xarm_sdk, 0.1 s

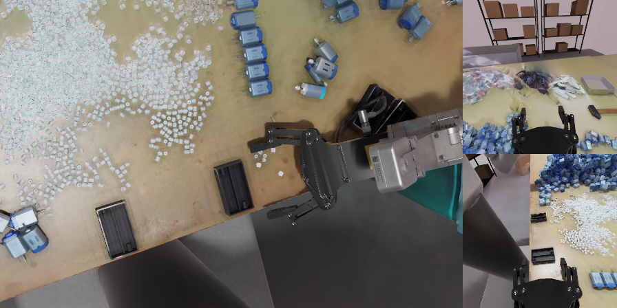R 191 -125 43, -1 86 -51, 99 -6 -12, 69. L 570 232 254, 96 -13 -26, -14 -99 -1, 70. Camera 346 94 694, -16 -26 -95, -27 -91 30
right.set_servo_cartesian([191.5, -124.7, 43.3, -166.9, -58.1, 75.5])
right.set_gripper_position(836)
left.set_servo_cartesian([569.5, 231.6, 253.6, -177.4, -75.0, -10.4])
left.set_gripper_position(850)

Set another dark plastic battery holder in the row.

right.set_servo_cartesian([200.1, -149.5, 51.6, -164.1, -49.5, 70.2])
right.set_gripper_position(850)
